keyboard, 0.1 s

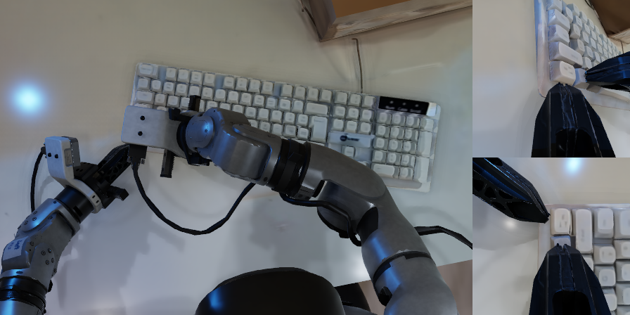R -114 924 182, -56 82 15, 13 -9 99, 0. L -153 939 168, 59 35 73, 68 -71 -21, 0. Camera 953, 0 99 16, 100 0 0

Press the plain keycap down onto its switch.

-
